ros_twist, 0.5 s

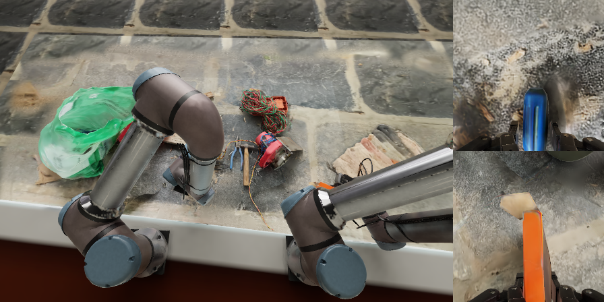R 273 -503 111, 7 16 -99, 92 -39 0, 33. L 375 154 20, 0 0 -100, -66 75 0, 40. Camera 91 -6 1067, 36 2 -93, 4 -100 -1

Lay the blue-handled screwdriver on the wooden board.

right_twist: {linear: {x: -0.004, y: -0.005, z: 0.045}, angular: {x: 0.00, y: 0.00, z: 0.00}}
right_gripper: {position: 0.052}
left_twist: {linear: {x: -0.021, y: -0.004, z: 0.041}, angular: {x: 0.00, y: 0.00, z: 0.00}}
left_gripper: {position: 0.000}
